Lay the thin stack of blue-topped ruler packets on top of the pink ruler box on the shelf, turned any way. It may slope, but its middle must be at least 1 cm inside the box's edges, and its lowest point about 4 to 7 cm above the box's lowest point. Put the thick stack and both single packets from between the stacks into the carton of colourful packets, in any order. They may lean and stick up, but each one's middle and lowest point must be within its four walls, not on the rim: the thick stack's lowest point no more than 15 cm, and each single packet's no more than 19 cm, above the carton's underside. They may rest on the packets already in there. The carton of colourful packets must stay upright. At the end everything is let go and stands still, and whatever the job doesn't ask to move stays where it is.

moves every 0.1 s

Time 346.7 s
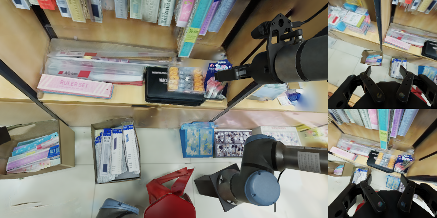C565 R566598328482587545594502534087 L426597273482588544593501536087

L499504503
L496515511499501498500
L494532524497502495500
L495552538495503492500
L502571550494503491500
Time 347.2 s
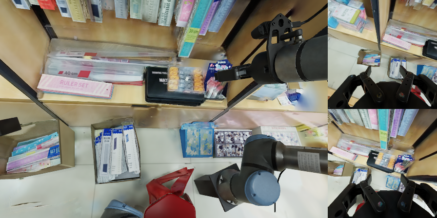C565 R566598328482587545594502534087 L424610282488590541594497534087

L513589558492503491500
L529605561490504491500
L548618559488505492500
L567627550487505493500
L549583529492503496500
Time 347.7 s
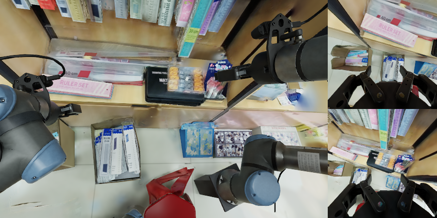C565 R566598328482587545594502534087 L442658307502597526595490529087

L557584518491503497500
L568591508490503499500
L564583506491503498500
L563577493492503500500
L567578482492503501500
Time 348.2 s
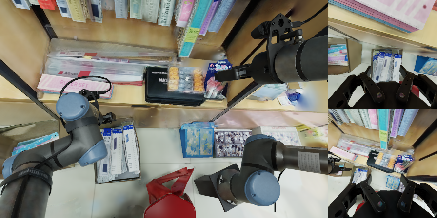C565 R566598328482587545594502534087 L468693309505599514596492526087

L589601467488505502500
L574583460490504503500
L559565459492504503500
L542547465495502503500
L525528477497501502500
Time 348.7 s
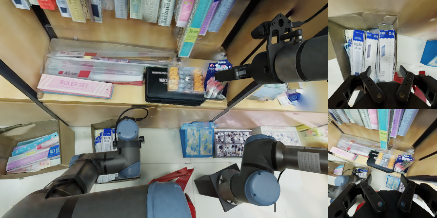C565 R566598328482587545594502534087 L497725293501600501598499521087

L511512489
L503503497
hold
hold
hold
L500506501500501500479
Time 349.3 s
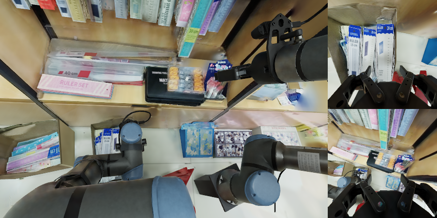C565 R566598328482587545594502534087 L499727292500600500598500521087

L500512502500501500479
L500516503500501501479
L498515502500500501493
L495515500
L493515499
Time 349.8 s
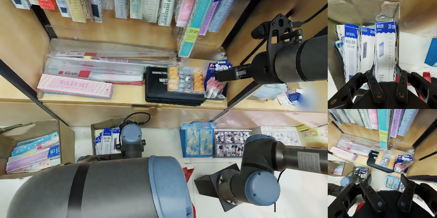C565 R566598328482587545594502534087 L498734292499600500598501521066

L495511499
L498511500
L499513500
L499517500
L500517500
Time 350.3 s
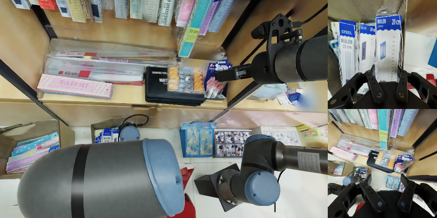C565 R566598328482587545594502534087 L497740292499600500598501521066

L500517500
L500511500500500500462
L500504501500500500462
L500499501500500500462
L500500501500500500476
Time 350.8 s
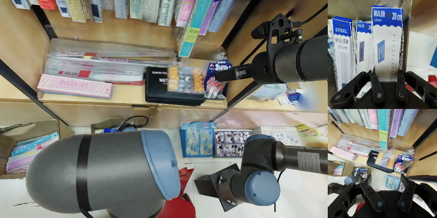C565 R566598328482587545594502534087 L497743292499600499598501521052

L500500501500500500477
L500500501500500500477
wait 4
L500491500
L500482500
L496461499
L492448498
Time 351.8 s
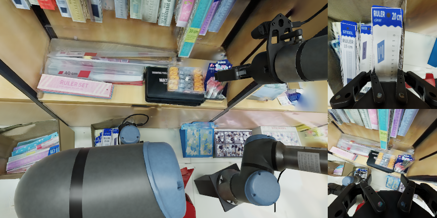C565 R566598328482587545594502534087 L496735292499600499598501521051

L481440496501493500490
L474443494501486500490
L465449491501480500490
L461452491500480500490
L455458489500479500490
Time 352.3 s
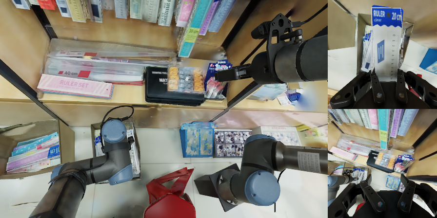C565 R566598328482587545594502534087 L483711288499600499590501543051

L453460488500479500490
L469475492501487500490
L486489497501495500490
hold
hold
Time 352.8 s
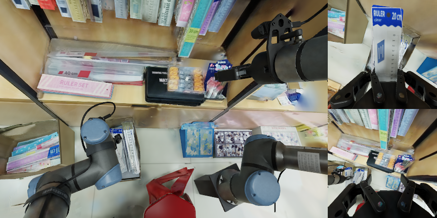C565 R566598328482587545594502534087 L473703286499600500583500555051

hold
hold
L494500503499497499490
L476501511499489498490
L449503522498478497490
L421506528498467495490
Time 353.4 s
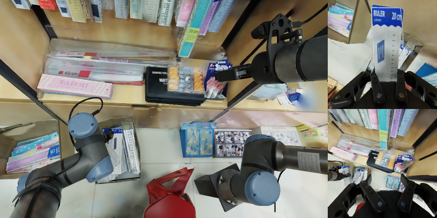C565 R566598328482587545594502534087 L462704291502600499573499569051

L397509527497459494490
L378513518497453493490
L366516505497451493490
L364519489498451492490
L371520476498455492490
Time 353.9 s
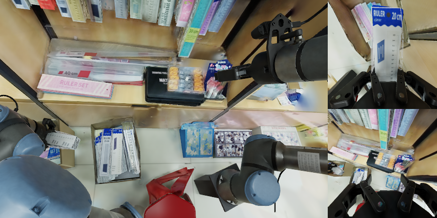C565 R566598328482587545594502534087 L406710294514599501509498600051

L388520468498460493490
L413516468499469495490
L446511476499480497490
L476505489500491498490
L494501498
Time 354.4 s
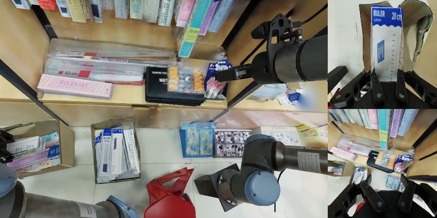C565 R566598328482587545594502534087 L377716284520598505472500596051

hold
hold
hold
L497511500
L493541501
L491578501
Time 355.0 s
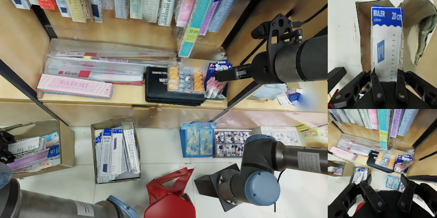C565 R566598328482587545594502534087 L375724284520598506472500596051

L494601499500499500490
L500599496
L503572496
L503535498
L501509499
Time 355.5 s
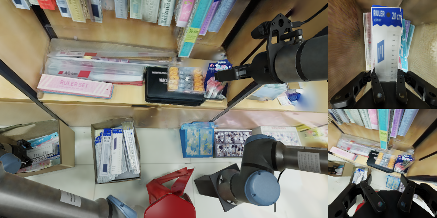C565 R566598328482587545594502534087 L375756283520598506471500596051

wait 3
L500501500
L500502500
L500503501500499500490
L500503500
L500503500
L500503500
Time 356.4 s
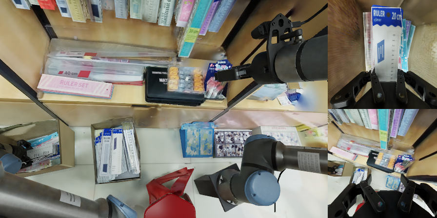C565 R566598328482587545594502534087 L375757283519598506470500595051

L500503500
L500503500
L500503500
L500504500
L499504501
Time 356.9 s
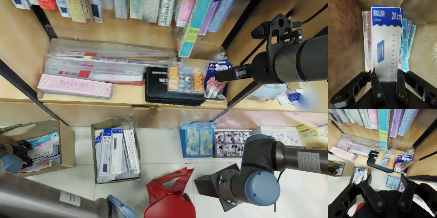C565 R566598328482587545594502534087 L375758283520598506470500595051

L499503501
L500503500
L501503500
L501504500
L500500500
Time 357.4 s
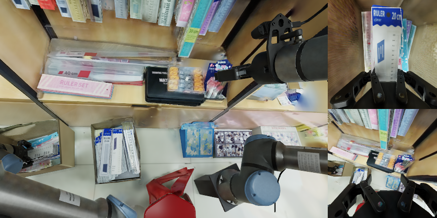C565 R566598328482587545594502534087 L374759283519598506470500595051

L500500500
L501499500
hold
L500499500500500500516
L500499500500500500516
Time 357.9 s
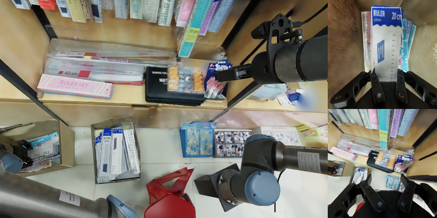C565 R566598328482587545594502534087 L374759283519598506470500595053

L500499500500500500516
L500498500500500500511
L501477500
L501456500
L502440500
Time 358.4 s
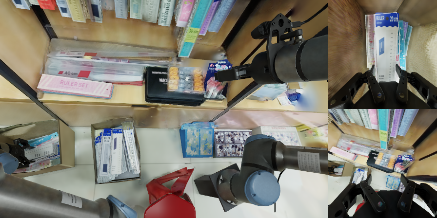C565 R566598328482587545594502534087 L375749283520598506470500595067

L503440501
L507441501500500500491
L508441501500500500491
L513442501500500500491
L516442502
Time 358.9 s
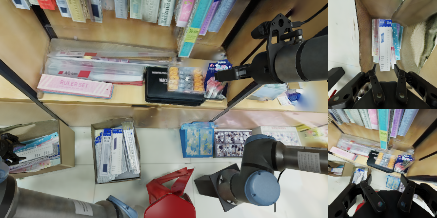C565 R566598328482587545594502534087 L378722283520598506470500595057

L513464502
L505484501
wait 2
L504502502500502501500
L516505508500509502500
L533508516500519504500
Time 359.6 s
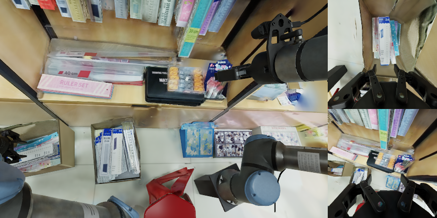C565 R566598328482587545594502534087 L384717285518598505476500597057

L550511523500530505500
L565512526501538507500
L577514525501544507500
L586513521501549508500
L590513515500552509500
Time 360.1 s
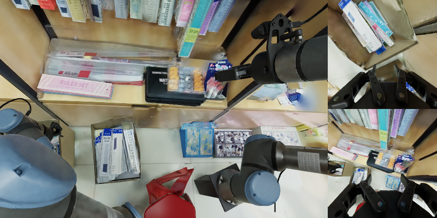C565 R566598328482587545594502534087 L416723296508600497539499592057

L592511509500554509500
L590509501500554509500
L585507495499552508500
L576505489499548508500
L565503487499542507500
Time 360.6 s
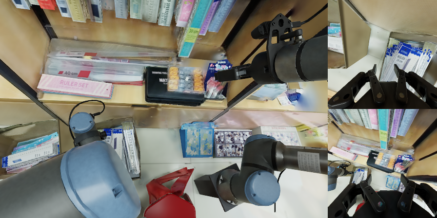C565 R566598328482587545594502534087 L454726295492600496593509536057

L553501485500535506500
L539500487500527505500
L524499491500517503500
L510499497499508501500
L502499500
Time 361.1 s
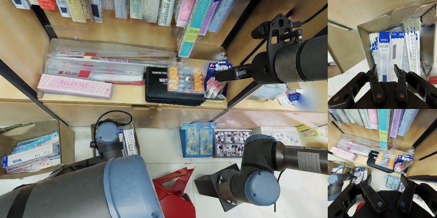C565 R566598328482587545594502534087 L467727290486599499599514504057

hold
hold
hold
L498509501
L495531502
L493551500
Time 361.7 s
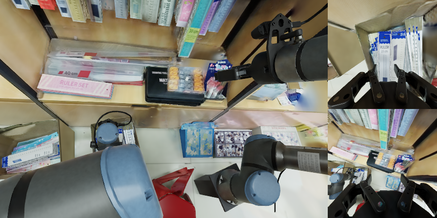C565 R566598328482587545594502534087 L466732291486599499599514504057

L494549498
L497527497
L499508499
hold
hold
hold
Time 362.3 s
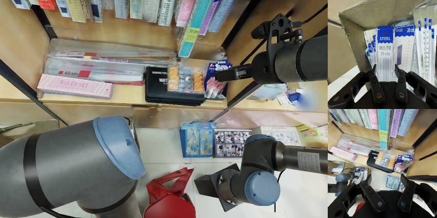C565 R566598328482587545594502534087 L465742290486599499599514504057

L500501500501500500471
L500502499501500501471
L500501499501500500471
L500501499500500500485
L502493499499499500486
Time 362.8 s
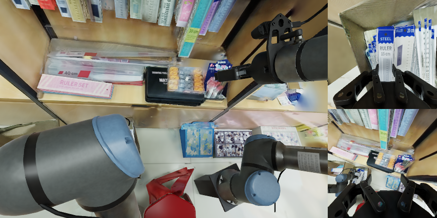C565 R566598328482587545594502534087 L465742290486599500599514504042

L503485499499499500486
L503463500500500500487
L503447501
L500443502501493500490
L498451502501486500490
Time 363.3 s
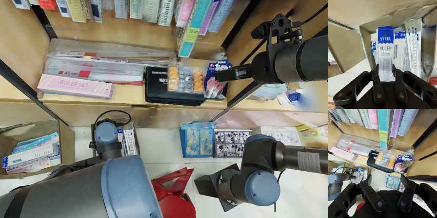C565 R566598328482587545594502534087 L466724290486599499599514509042

L494458503501479500490
L492459503502479501490
L489460504502478501490
L488461504502478501490
L486461506501478500490
